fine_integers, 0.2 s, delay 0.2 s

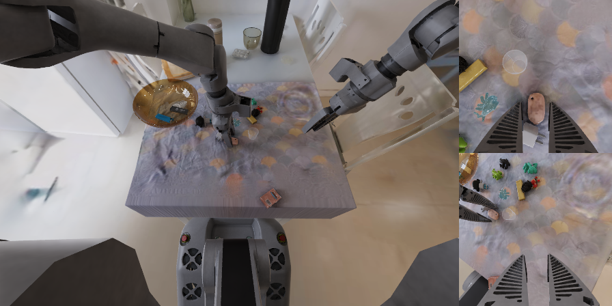R 435 -253 141, 3 34 -94, 40 -86 -31, 43. L 475 15 21, -2 -17 -98, -99 15 0, 52. Base. Head 0 60. Camera 50 26 633, 51 -1 -86, 0 -100 0
43506,-25277,14103,-27414,-5653,-1410,4311,47452,1490,2058,19584,-22806,1775,5153,0,0,0,-2,10426

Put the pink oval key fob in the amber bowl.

43514,-25263,14089,-27410,-5627,-1433,4425,47521,1593,2013,19627,-22764,1710,3347,-2,4,1,-1,10427
